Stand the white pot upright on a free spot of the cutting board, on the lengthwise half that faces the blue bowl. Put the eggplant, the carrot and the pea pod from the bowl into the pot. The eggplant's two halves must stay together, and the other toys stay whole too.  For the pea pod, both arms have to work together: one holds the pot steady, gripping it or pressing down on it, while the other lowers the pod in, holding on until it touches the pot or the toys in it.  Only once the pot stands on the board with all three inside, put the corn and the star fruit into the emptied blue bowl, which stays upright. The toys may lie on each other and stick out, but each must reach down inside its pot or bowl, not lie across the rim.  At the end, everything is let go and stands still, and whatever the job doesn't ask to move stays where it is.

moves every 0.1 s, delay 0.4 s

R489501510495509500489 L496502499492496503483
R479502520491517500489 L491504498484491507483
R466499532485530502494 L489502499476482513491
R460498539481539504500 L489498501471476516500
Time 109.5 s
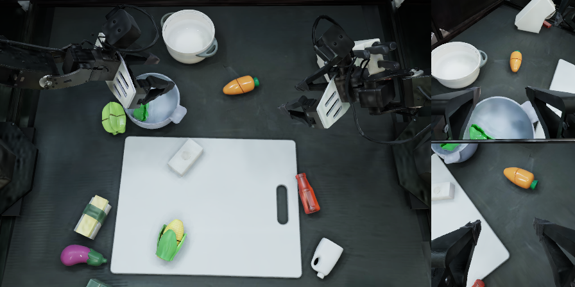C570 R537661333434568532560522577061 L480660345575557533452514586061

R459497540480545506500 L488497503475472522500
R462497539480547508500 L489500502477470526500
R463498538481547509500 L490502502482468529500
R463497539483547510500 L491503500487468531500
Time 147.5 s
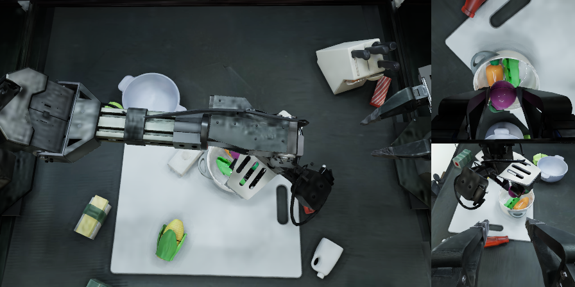C570 R558631300411545490489500599042 L518666303489598515559494580033

L496517504
L496516503
L497515504
L497516503
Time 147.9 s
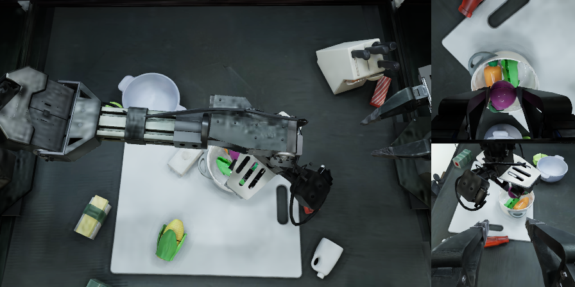C570 R558631300411545490489500599042 L517667303489598514559495581033

L497515504
L497515504
L497516502
L496516504
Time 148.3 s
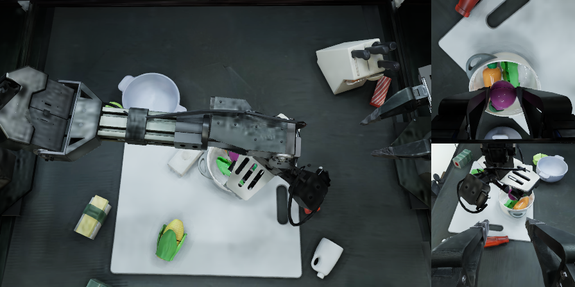C570 R558631300411545490489500599042 L517669303489598514559496580033

L496516504
L497517503
L497516503
L496518504500499503490
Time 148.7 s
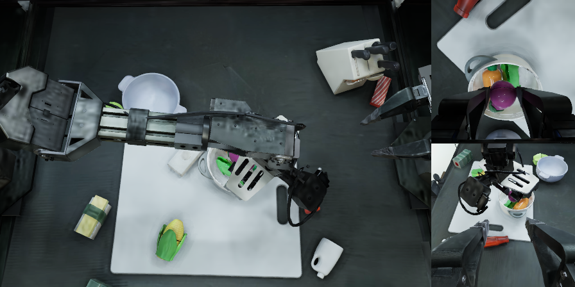C570 R558631300411545490489500599042 L518671303489598514560495580033

L495520504500499503490
L500500500500500500490
L500500500
hold
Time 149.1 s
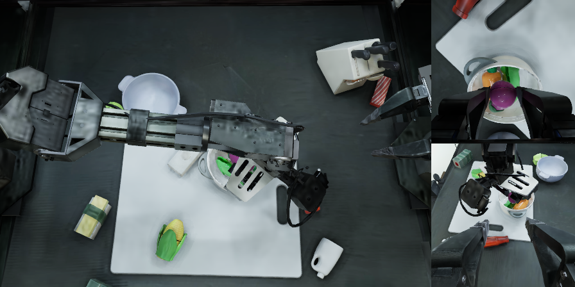C570 R558631300411545490489500599042 L518673303489598514560495580033

hold
hold
L500501500500500500514
L500501500500500500510
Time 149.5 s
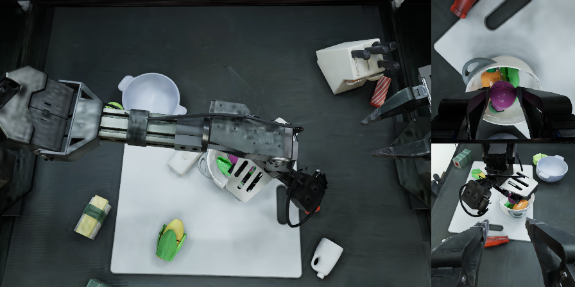C570 R558631300411545490489500599042 L518673303489598514560495580033

L500501500500500500508
hold
hold
hold
